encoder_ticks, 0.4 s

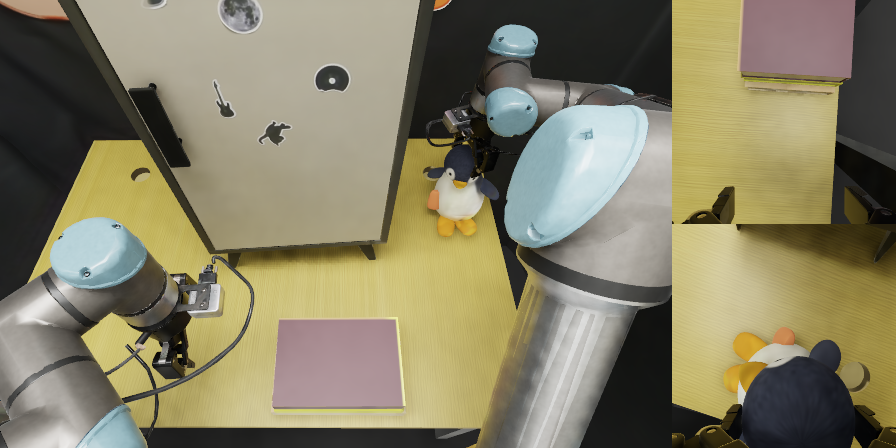R joints 81 -52 83 -120 -90 62, 709 -297 184, 0 1 -100, 95 33 0, 88. L joints 45 -119 146 -116 -90 -138, 268 244 243, 0 0 -100, -100 -7 0, 88. Camera 79 -6 902, 53 2 -85, 1 -100 -1
2968,1453,2988,681,1025,2754,88,2565,689,3704,724,1025,476,88

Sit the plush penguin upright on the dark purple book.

2968,1454,2988,680,1025,2754,48,2565,689,3704,724,1025,476,87
